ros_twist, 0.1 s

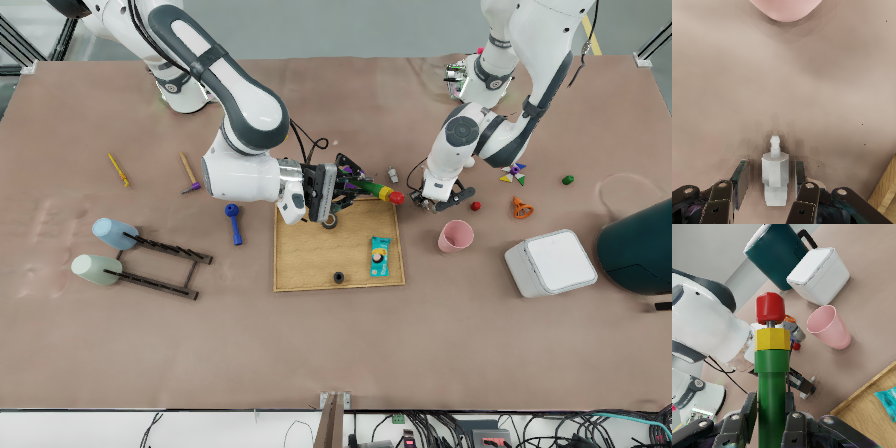R 491 84 263, -18 86 -47, 74 -20 -65, 24. L 417 288 20, 0 1 -100, 46 -89 -1, 39. Camera 829 28 933, -34 -2 -94, 0 100 -2

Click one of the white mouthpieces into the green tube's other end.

right_twist: {linear: {x: 0.000, y: 0.000, z: 0.000}, angular: {x: 0.00, y: 0.00, z: 0.00}}
right_gripper: {position: 0.000}
left_twist: {linear: {x: 0.001, y: 0.001, z: -0.005}, angular: {x: 0.00, y: 0.00, z: 0.00}}
left_gripper: {position: 0.038}
